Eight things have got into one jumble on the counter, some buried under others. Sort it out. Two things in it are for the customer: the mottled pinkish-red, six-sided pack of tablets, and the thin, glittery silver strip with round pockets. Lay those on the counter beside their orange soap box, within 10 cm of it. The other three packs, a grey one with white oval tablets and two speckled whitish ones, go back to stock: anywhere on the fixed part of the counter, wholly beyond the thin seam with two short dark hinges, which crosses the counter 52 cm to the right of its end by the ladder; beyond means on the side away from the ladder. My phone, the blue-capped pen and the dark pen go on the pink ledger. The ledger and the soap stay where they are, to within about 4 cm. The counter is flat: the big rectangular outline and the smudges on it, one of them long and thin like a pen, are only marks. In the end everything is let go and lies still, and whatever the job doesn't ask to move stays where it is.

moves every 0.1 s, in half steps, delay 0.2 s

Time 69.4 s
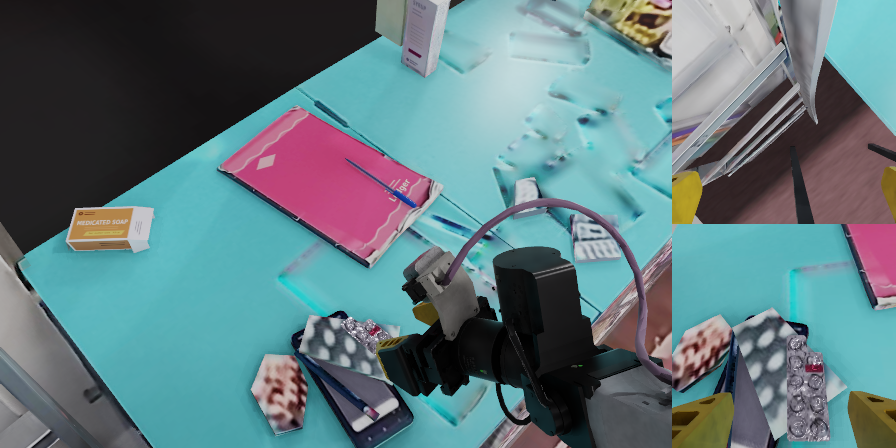C552 R515651332435558549567514573060 L399599296499590543600499506095

R500564506
R501552503
R501542504
R500532506
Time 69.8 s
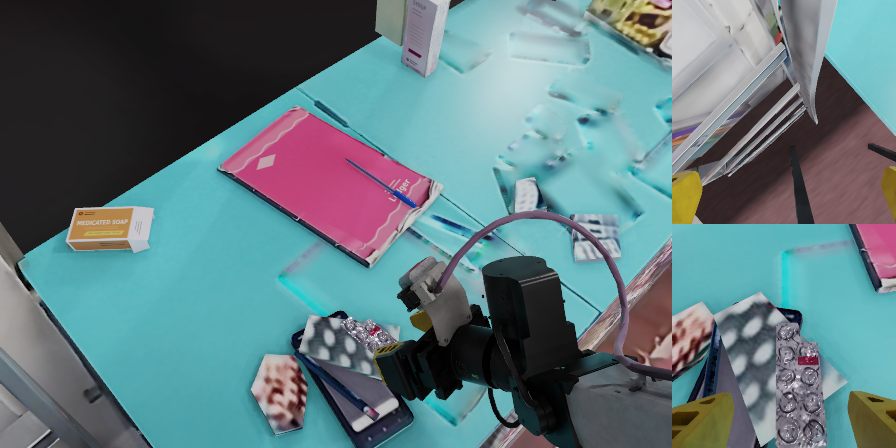C552 R515659332436560548567514572060 L399599296499590543600499506095

R501532504
R501534503
R502534501
R502534501
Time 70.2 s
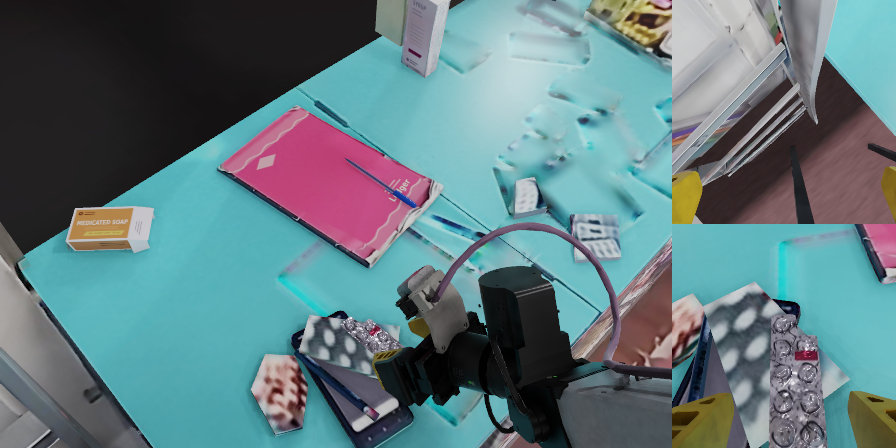C552 R514662333436559548567514573060 L399599296499590543600499506095

R503536499
R502536501
R502532501
R503526499
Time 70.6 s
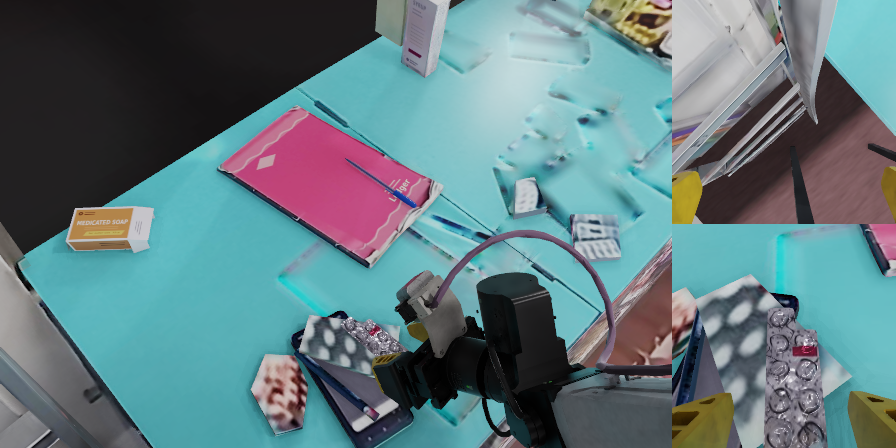C552 R514665333436559549567513573060 L399599296499590543600499506095

R503522499
R503520499
R503520497
R503520497
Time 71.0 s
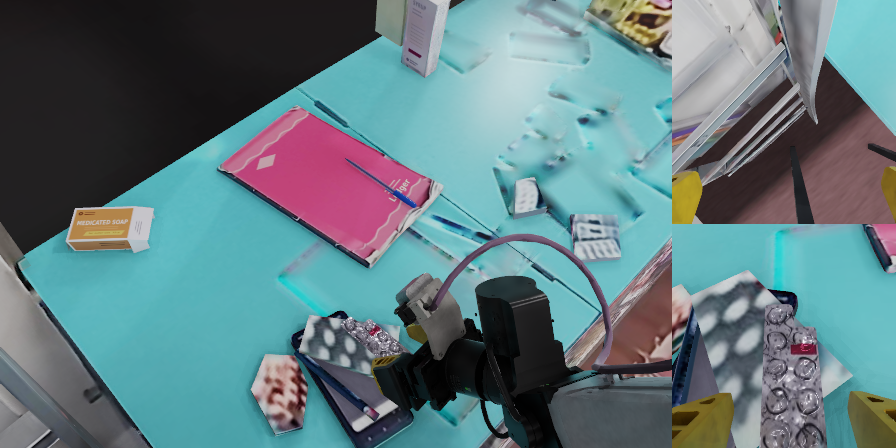C552 R514666333436559549567513573060 L399599296499590543600499506095

R503522497
R503522497
R503522497
R503522497
R503522497
R503518497
R503510499
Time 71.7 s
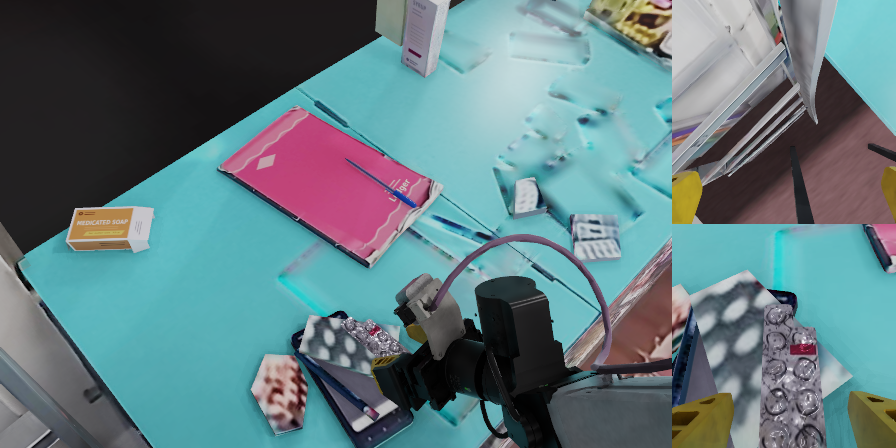C552 R514667333436559549567513573060 L399599296499590543600499506095

hold
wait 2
R502500501500500500494
R500502500500500500494
R500502500500500500489
